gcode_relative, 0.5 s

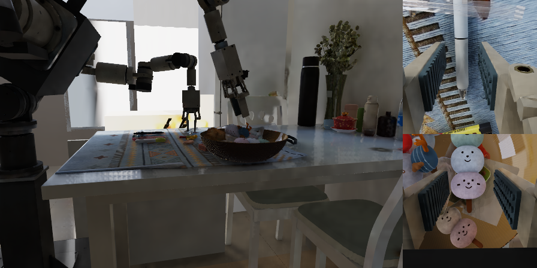R 548 -259 149, 34 3 -94, 9 -100 0, 36. L 498 247 26, 0 0 -100, 96 -27 0, 26. Camera 273 -960 214, 22 96 -17, 98 -22 0

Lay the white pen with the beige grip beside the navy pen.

T1 G91 G1 X0.0 Y0.0 Z0.0 A0.0 B0.0 C0.0 S35.9
T2 G91 G1 X0.1 Y-0.2 Z-9.4 A0.0 B0.0 C0.0 S17.6
